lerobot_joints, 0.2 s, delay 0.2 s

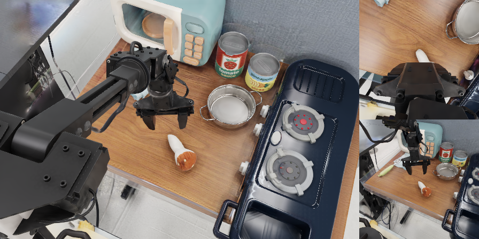R joints 8 8 27 -6 56 -16, 284 24 93, 2 -9 -100, 44 -89 9, 44. Camera 17 -136 615, 46 23 -86, 45 -89 0
{"j1.pos": 7.8, "j2.pos": 7.6, "j3.pos": 26.7, "j4.pos": -6.3, "j5.pos": 56.4, "j6.pos": -15.9, "grip.pos": 85}

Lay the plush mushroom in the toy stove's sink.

{"j1.pos": 5.7, "j2.pos": 11.2, "j3.pos": 25.5, "j4.pos": -5.9, "j5.pos": 57.3, "j6.pos": -30.1, "grip.pos": 85}
